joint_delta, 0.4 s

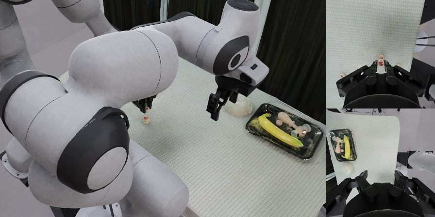R joints 0 -40 -1 -154 -1 114 45, 334 -257 313, 0 -1 -100, -100 -1 0, 85. L joints -18 0 -10 -159 1 158 16, 341 67 87, 0 0 -100, -100 0 0, 22. Camera -274 -567 1021, 51 45 -73, 67 -74 0

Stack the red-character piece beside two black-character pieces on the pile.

L502493502492497503506478
